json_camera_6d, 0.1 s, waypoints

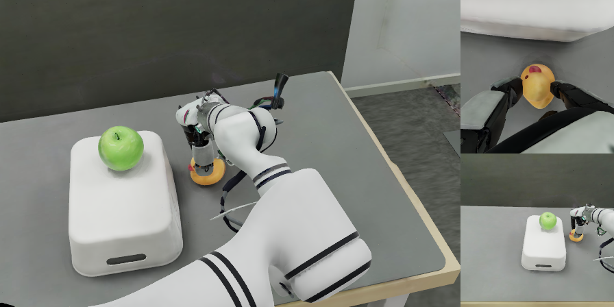R -60 19 1128, 3 76 65, -27 -62 73, 32, tips 22 41 156, 19 98 164, 3 66 88, -17 69 82, -37 70 77. Camera 861, 0 -70 -71
{"arm": {"position": [-0.060, 0.019, 1.128], "rotation": [-0.961, 0.200, -0.191, -0.275, -0.621, 0.734], "gripper": 0.032, "thumb": [0.022, 0.041, 0.156], "index": [0.019, 0.098, 0.164], "middle": [0.003, 0.066, 0.088], "ring": [-0.017, 0.069, 0.082], "little": [-0.037, 0.070, 0.077]}}

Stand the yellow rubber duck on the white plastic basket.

{"arm": {"position": [-0.060, 0.020, 1.128], "rotation": [-0.959, 0.210, -0.189, -0.280, -0.621, 0.732], "gripper": 0.010, "thumb": [0.021, 0.044, 0.156], "index": [0.019, 0.095, 0.163], "middle": [0.003, 0.066, 0.088], "ring": [-0.017, 0.069, 0.082], "little": [-0.037, 0.070, 0.077]}}
